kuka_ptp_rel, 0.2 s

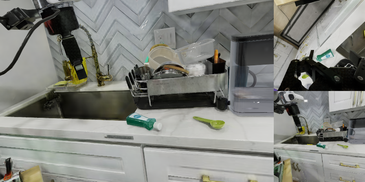R joints -6 -52 -2 -151 1 109 7, 323 -34 221, 14 1 -99, 23 97 4, 87. Camera 191 -502 312, 51 80 -32, 81 -57 -13

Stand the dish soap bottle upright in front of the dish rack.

PTP_REL {A1 -0.16, A2 1.67, A3 -0.14, A4 0.53, A5 0.13, A6 0.47, A7 1.07}
GRIP(68.5)
